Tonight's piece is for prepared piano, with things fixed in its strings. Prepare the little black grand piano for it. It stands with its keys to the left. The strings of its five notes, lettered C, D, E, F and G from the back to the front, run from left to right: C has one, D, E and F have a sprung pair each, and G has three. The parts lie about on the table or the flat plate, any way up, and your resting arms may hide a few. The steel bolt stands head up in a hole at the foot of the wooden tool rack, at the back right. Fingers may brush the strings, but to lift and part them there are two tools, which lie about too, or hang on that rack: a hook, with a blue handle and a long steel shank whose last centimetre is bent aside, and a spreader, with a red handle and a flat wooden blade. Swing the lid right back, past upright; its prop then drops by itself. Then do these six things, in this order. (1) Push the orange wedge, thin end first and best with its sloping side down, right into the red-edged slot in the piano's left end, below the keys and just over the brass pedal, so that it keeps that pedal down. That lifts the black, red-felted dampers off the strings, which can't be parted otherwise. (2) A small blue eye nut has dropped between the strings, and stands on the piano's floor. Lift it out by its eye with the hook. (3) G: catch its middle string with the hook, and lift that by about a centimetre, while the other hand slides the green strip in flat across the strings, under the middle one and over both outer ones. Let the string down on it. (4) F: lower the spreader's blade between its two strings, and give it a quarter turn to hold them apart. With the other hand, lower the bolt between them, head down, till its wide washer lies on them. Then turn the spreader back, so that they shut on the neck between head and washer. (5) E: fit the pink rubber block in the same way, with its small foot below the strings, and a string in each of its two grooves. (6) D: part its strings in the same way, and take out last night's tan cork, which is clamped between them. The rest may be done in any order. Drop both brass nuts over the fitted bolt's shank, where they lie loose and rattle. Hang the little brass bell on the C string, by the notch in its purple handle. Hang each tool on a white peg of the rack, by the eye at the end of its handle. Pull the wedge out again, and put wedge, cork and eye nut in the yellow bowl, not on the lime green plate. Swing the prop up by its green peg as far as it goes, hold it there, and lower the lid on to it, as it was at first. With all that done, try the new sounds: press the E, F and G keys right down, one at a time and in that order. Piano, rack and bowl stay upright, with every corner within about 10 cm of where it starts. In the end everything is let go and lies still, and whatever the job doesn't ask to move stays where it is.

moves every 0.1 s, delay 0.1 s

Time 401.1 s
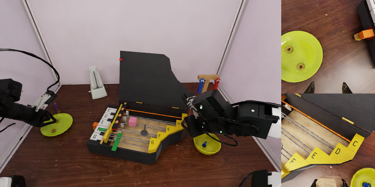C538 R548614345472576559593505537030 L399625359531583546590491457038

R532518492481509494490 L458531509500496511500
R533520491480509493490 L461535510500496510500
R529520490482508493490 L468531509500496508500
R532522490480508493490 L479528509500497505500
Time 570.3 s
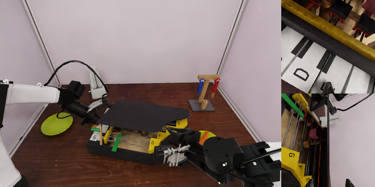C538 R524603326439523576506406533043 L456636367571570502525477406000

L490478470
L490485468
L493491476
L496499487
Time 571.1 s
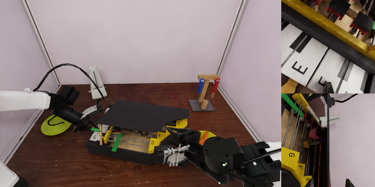C538 R524603326439523576506406533043 L452637356571571500526474407000

L501500506504500499500
L501503504503500499500
L501504503
L501504503
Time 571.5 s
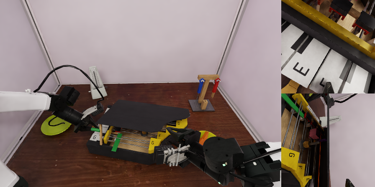C538 R524603326439523576506406533043 L452638357571570501526476407000

L500504503
L500504502
L499504502
L499504501
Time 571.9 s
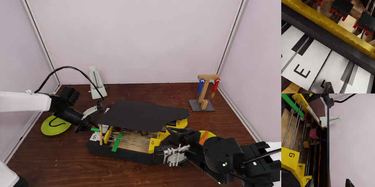C538 R524603326439523576506406533043 L453638357572569502525477406000

L498504501
L498504501
L498504501
L499504501
L499504501
L498504501
L498504500
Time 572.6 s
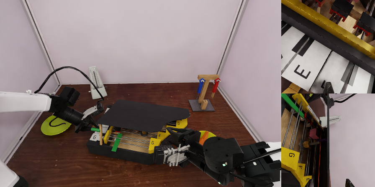C538 R524603326439523576506406533043 L453638357573569502525477406000

L498504500
L498504500
L498504500
L498504500
L498504500
L498504500
L498504500
L498499500
L497493500
L497483501
L497473501500499502500
L495471489
L495469478
L493477470
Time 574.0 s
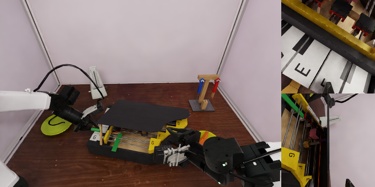C538 R524603326439523576506406533043 L452635356571571502526476406000

L494487468
L497494475
L500500486
L502500495
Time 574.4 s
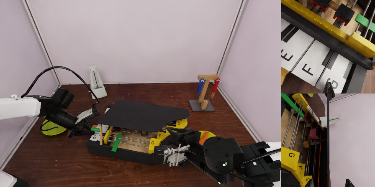C538 R524603326439523576506406533043 L449635348570572502527476407000

L503500499503500498500
L504496502504501497500
L505496502503501498500
L505497502503501498500
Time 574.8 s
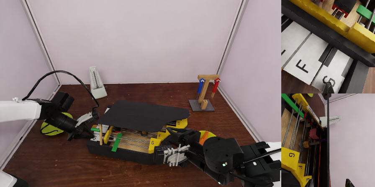C538 R524603326439523576506406533043 L449638347570572502527476407000

L504500502502501498500
L504500502502501498500
L504501501
L503503500
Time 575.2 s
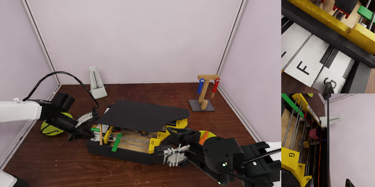C538 R524603326439523576506406533043 L450638347571571503527477406000

L502503500
L501503499
L501503498
L500503498
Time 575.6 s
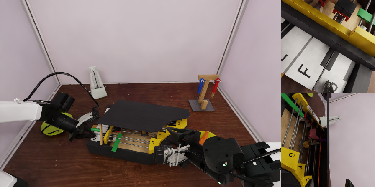C538 R524603326439523576506406533043 L450638348572569503526478406000

L500503498
L500504498
L500503498
L500503498
L500504498
L500503498
L500504498
L500504498
L500503498
L500504498
L500504498
L500504497
L500504497
L499500497
L499497497
L499491497
L499485497
L495478499499499502514
L491471500500499502507
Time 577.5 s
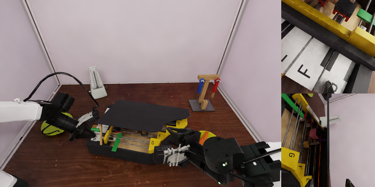C538 R524603326439523576506406533043 L450638347571570502526476407006

L483468503501500500515
L478468506503500500506
L480473506503501499508
L484475503503502498513
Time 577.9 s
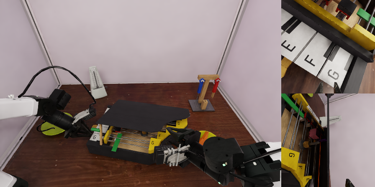C538 R524603326439523576506406533043 L444634349569572503530475408016

L488475502504503497513
L489474503504503497509
L491474504504503496500
L494474504504503496500
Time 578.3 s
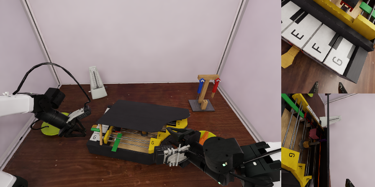C538 R524603326439523576506406533043 L440633349568573502529475408028

L495476504504503495506
L495477503503502495506
L495477504503502495500
L497478503503502495500
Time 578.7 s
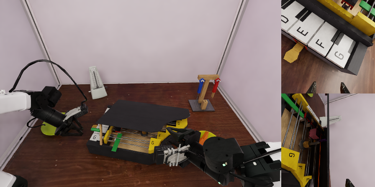C538 R524603326439523576506406533043 L437632349568574503529476407034

L501478503503502495500
L503479502503502494500
L504480503503502494500
L504480503503502494500
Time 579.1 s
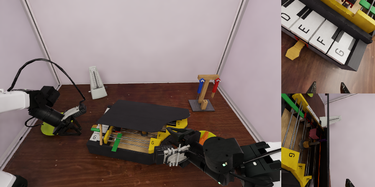C538 R524603326439523576506406533043 L436631349567574502529476407034

L504479504503502494500
L505479504503501494500
L505479504503501494500
L505479504503501494500
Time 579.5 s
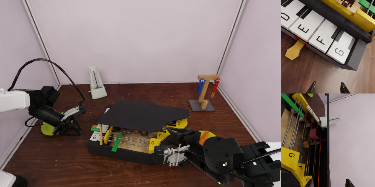C538 R524603326439523576506406533043 L436631349567574502528476407034

L505479504503501494500
L505479504503501494500
L505479504503501494500
L505479504503501494500
L504481504503501495500
L502487501502501496500
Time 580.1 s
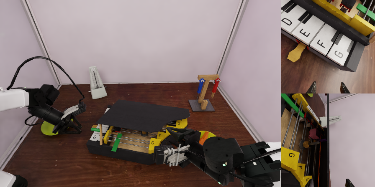C538 R524603326439523576506406533043 L436628350570572502527477407034

L501493499
L501496498
L501496499
L500497499
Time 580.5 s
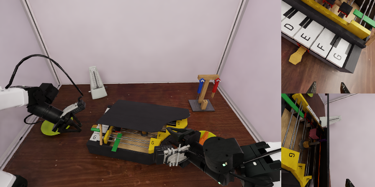C538 R524603326439523576506406533043 L437627350571571502526476406034

L500497499
L500497499
L500497499
L500497499
L500497499
L500497500
L500498500
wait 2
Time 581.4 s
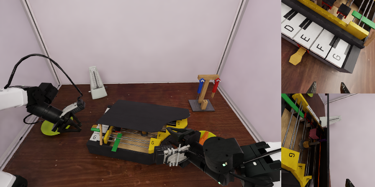C538 R524603326439523576506406533043 L437626350571570503526477406034

hold
hold
hold
hold
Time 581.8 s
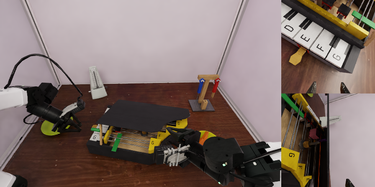C538 R524603326439523576506406533043 L437626350571570503526477406034

hold
hold
hold
hold
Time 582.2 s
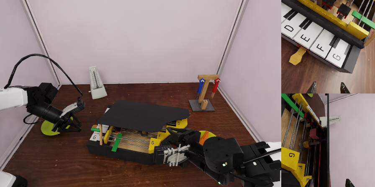C538 R524603326439523576506406533043 L437626350571570503526477406034

hold
hold
hold
hold
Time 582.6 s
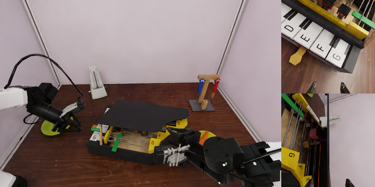C538 R524603326439523576506406533043 L437626350571570503526477406034

done
